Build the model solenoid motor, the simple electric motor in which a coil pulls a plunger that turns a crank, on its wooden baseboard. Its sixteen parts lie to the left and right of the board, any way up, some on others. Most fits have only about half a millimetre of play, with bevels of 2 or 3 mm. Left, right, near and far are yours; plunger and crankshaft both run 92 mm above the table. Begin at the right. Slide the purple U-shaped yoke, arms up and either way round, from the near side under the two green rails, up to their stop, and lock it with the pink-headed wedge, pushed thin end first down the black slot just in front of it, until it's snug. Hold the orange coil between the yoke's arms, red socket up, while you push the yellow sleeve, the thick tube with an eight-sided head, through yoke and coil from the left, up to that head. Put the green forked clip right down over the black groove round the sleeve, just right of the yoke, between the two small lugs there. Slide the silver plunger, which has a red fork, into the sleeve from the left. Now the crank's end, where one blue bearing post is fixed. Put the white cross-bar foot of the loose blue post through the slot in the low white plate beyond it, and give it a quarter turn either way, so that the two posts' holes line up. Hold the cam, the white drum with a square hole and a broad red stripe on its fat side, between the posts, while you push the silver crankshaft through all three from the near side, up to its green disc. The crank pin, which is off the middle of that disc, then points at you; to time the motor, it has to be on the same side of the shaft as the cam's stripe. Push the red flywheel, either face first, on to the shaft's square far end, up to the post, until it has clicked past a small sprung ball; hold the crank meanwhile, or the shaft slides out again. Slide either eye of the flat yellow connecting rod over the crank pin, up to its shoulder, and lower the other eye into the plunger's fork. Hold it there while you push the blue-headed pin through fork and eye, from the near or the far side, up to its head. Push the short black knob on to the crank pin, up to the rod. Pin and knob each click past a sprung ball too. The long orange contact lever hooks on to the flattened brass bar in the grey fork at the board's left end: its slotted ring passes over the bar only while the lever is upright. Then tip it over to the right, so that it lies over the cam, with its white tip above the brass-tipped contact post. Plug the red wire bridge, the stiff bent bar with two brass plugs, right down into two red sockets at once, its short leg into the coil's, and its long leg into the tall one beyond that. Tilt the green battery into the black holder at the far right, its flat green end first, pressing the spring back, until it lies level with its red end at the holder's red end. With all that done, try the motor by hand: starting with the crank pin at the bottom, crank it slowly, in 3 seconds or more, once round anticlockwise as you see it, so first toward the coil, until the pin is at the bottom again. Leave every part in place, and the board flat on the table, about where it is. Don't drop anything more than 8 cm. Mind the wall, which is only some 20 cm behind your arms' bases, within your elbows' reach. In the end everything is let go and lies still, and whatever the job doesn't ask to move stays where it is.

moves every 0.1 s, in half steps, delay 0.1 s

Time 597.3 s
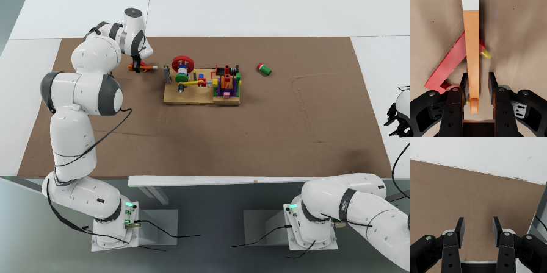C565 R677729364501600500517500402042e626635258 L407759466479598501498500400028e410651354

L501496506
L502496503
hold
L500498496
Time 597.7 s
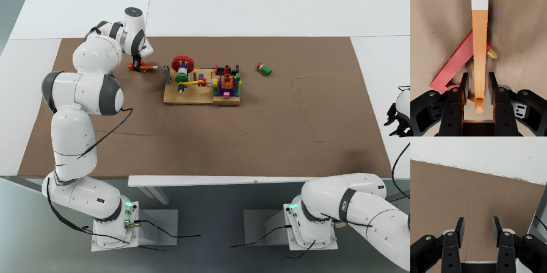C565 R677729364501600500517500402042e626635258 L407759468478598502497501400028e410651355

L499500494
L499500494
L500500496
L501500497
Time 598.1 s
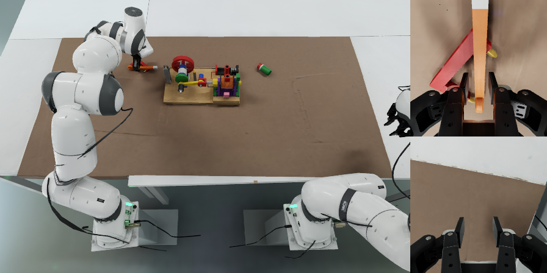C565 R677729364501600500517500402042e626635258 L407759468478598501498501400028e410651355

L501500497
hold
L502498499500500500472
L502498499500500500472
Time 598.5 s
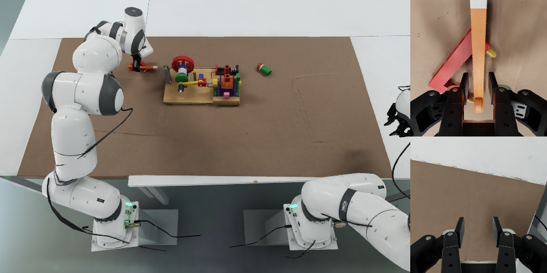C565 R677729364501600500517500402042e626635258 L407759467478598501498500400028e410651355

L502498499500500500474
L502498499500500500488
L502498499500500500488
L502498499500500500488
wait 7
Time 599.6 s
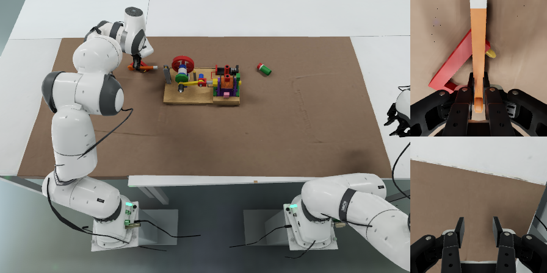C565 R677729364501600500517500402042e626635258 L407759467478598501498500400012e410651355

hold
L505472497500500496490
L507444496500500491490
L519422489499500473490
L530408481497500458490
L537404472498500446490
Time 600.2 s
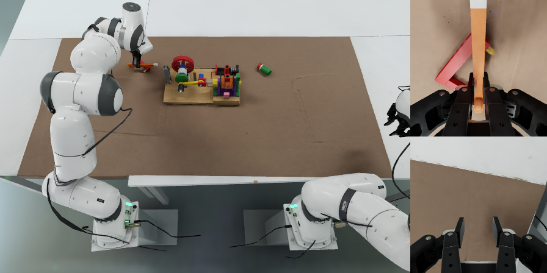C565 R677729364501600500517500402042e626635258 L408755468481598501498500400012e410650354

L542406468497500442490
L550408463499500441490
L559412458499500441490
L566414454499502441490
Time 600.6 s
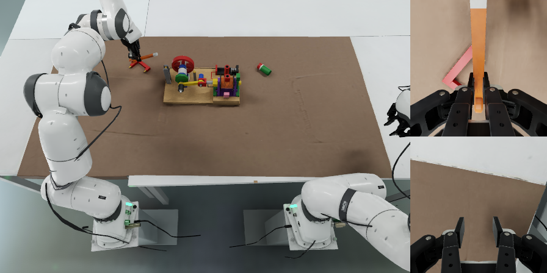C565 R677729364501600500517500402042e626635258 L415739465511599499499499400012e403644349

L569416450500502443490
L569418448502500442490
L568420446502500442490
L567422444500500443490
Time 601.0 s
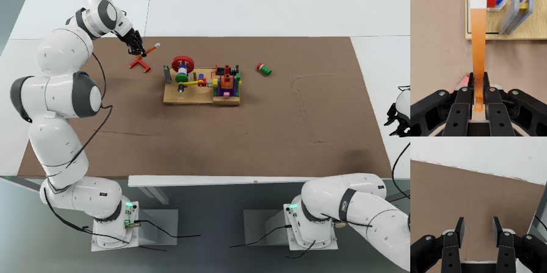C565 R677729364501600500517500402042e626635258 L426726461540592498498499400012e399640344

L566426442500500443490
L566432445500498443490
L564438446501498444490
L559446449501498444490
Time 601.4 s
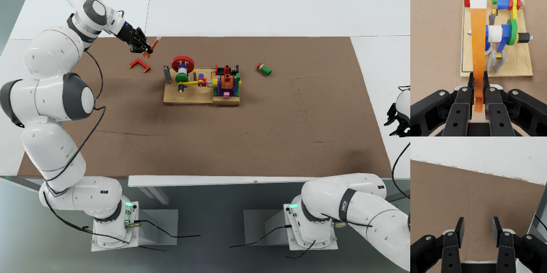C565 R677729364501600500517500402042e626635258 L436715455565576497497499400012e396637340

L554452449501498444490
L549464452501496444490
L546472456498496444490
L539488460499496445490
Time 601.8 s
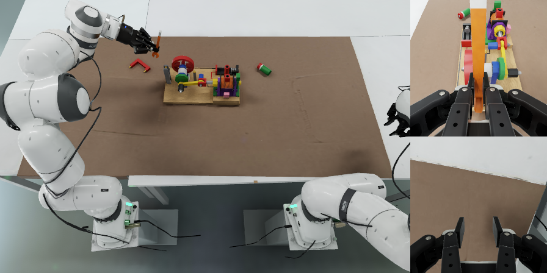C565 R677729364501600500517500402042e626635258 L446708450584554496496499400012e394636338

L537500463499496445490
L522520474500496459490
L512536484499496473490
L504540495498496485490
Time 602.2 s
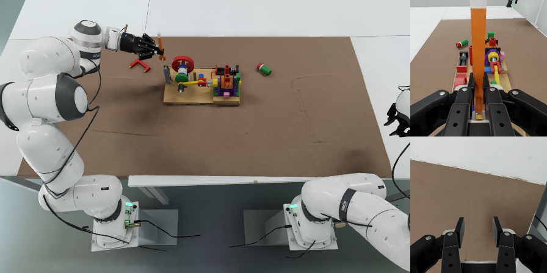C565 R677729364501600500517500402042e626635258 L451707445595532496496499400012e393636339

L502532499500496491490
L503526501501496493490
L500522500502496495490
L500524500500494496490
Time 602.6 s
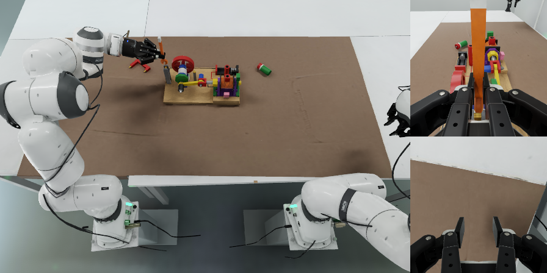C565 R677729364501600500517500402042e626635258 L452712445596529495495499400012e392638341

L498526501500494496490
L498526501500494496490
L498522501500494496490
L499516503501494497490
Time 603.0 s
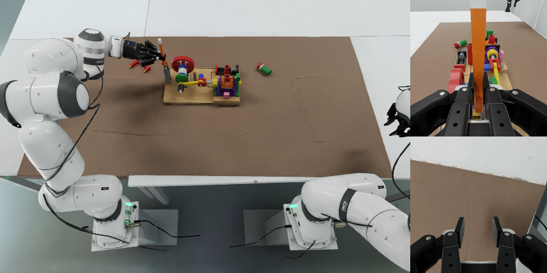C565 R677729364501600500517500402042e626635258 L452714444596528495495499400012e392638342

L499512503501494497490
L497510504501494497490
L497510504501494497490
L497510504501494497490
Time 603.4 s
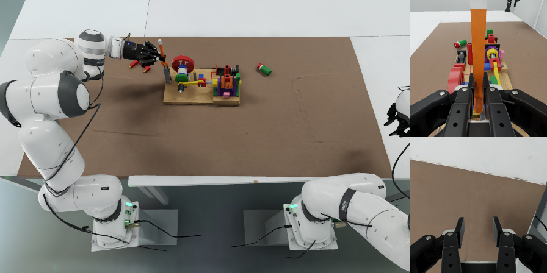C565 R677729364501600500517500402042e626635258 L452715444596528495495499400012e392638342

L499510503
L499508503
hold
hold
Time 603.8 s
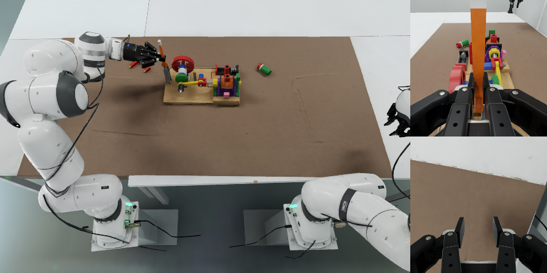C565 R677729364501600500517500402042e626635258 L451716445596527498498499400012e392638342

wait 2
L500502500
L500506500
L500512500
L500516500499500503490
L502514499
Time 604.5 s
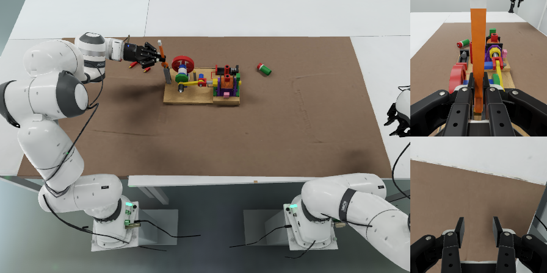C565 R677729364501600500517500402042e626635258 L451717445596527498498499400012e391638342

L502510499
L502506499
L502504499
L502504499
L502504499
L502504499
L502504499
hold
L501508502
L501514502503502501490
L501518502
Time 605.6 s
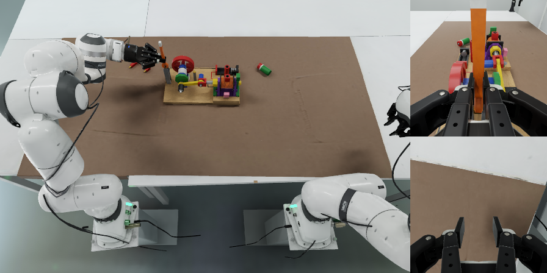C565 R677729364501600500517500402042e626635258 L451718445596527498499499400012e392639342

L499524503
L499524503
L499530503
L498532501
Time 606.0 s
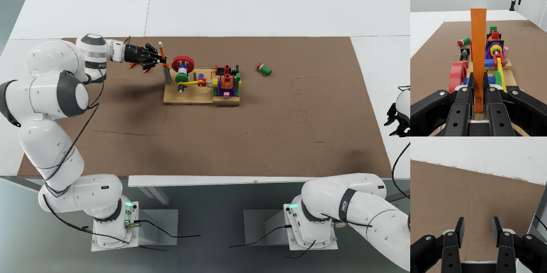C565 R677729364501600500517500402042e626635258 L452719445596527499498501400012e392639343

L498524501
L498518501
L498514501499502503490
L499514498
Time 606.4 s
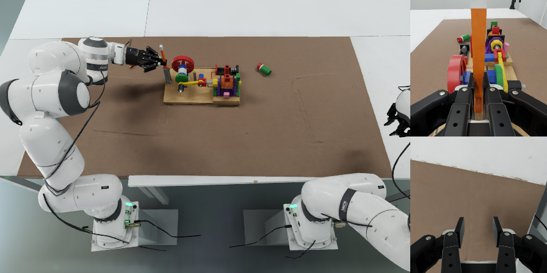C565 R677729364501600500517500402042e626635258 L451723445596527499498500400012e391640345

L498516497497502504490
L498514497
L498514497
L498514497
L498514497
L498514497
L498514497
L498514497
L498514497
L503512496498502517490
L507512496498502533490
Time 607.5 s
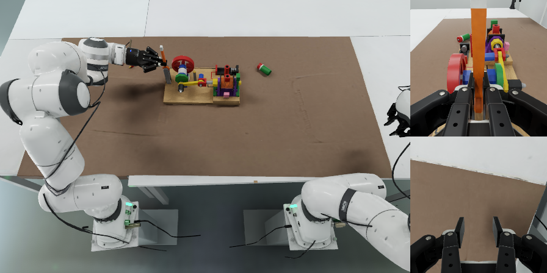C565 R677729364501600500517500402042e626635258 L452724445596528498498500400012e392640344

L510514497499502547490
L512514498500500557490
L514514497501498559490
L512512498502498556490
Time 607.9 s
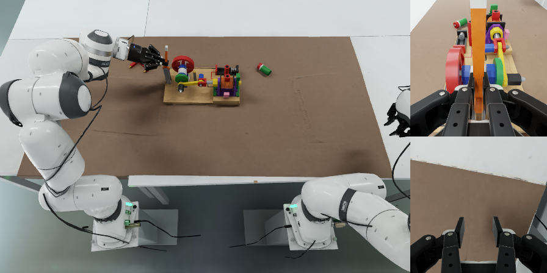C565 R677729364501600500517500402042e626635258 L453724445589546497497499400012e395638341

L512512498501496555490
L511510499502496554490
L508512498500496553490
L508512498501496552490
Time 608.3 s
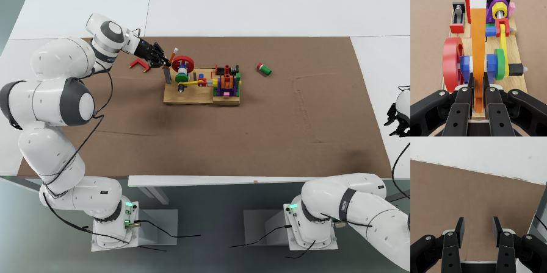C565 R677729364501600500517500402042e626635258 L455726445572569497496500400012e399634336

L506512499500496550490
L503512498500496550490
L503512498499496551490
L502512499499494551490
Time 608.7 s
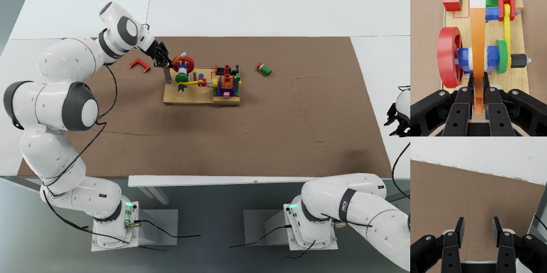C565 R677729364501600500517500402042e626635258 L457728445551586498496501400012e403633333

L500512500500494550490
L499512498498494549490
L497512499498494549490
L497512499498492549490
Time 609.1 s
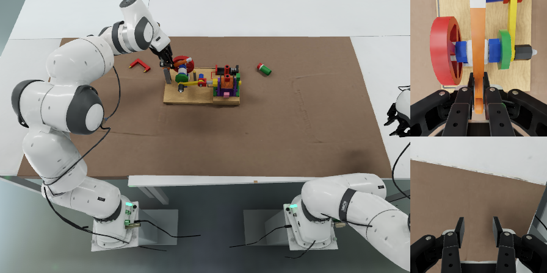C565 R677729364501600500517500402042e626635258 L458730445526596501495502400012e407634333

L496512500496492550490
L495512498496494550490
L493512499496494550490
L493510499497492552490
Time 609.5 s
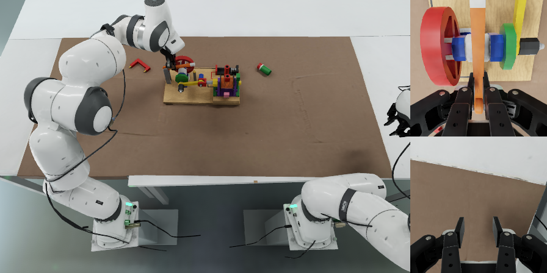C565 R677729364501600500517500402042e626635258 L459732445501600502495502400012e412636336

L491510500497492552490
L491510500497492552490
L491506500496490539490
L493502499497490523490
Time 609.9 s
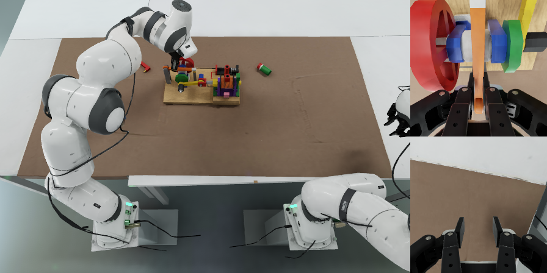C565 R677729364501600500517500402042e626635258 L458735445476597503494501400012e419640339

L493498499497490511490
L495496498498492505490
L495496498499492503490
L495496498499492503490
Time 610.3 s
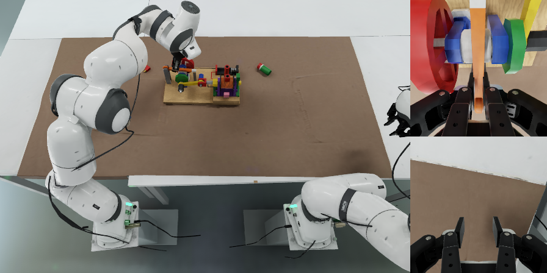C565 R677729364501600500517500402042e626635258 L458735445470595502495500400012e421643341

L495496498499492503490
L495496498499494503490
L495496498
L495496498
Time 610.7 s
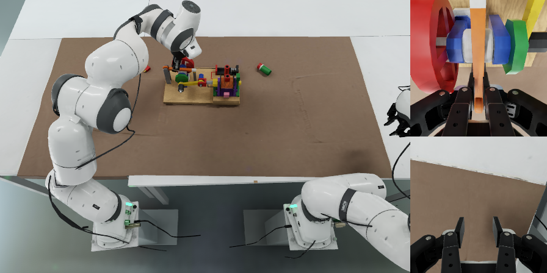C565 R677729364501600500517500402042e626635258 L458735445469595501498500400012e422643341

L495496498
L495496498
L498498497
L501500497502504499490
L501500497502504499514
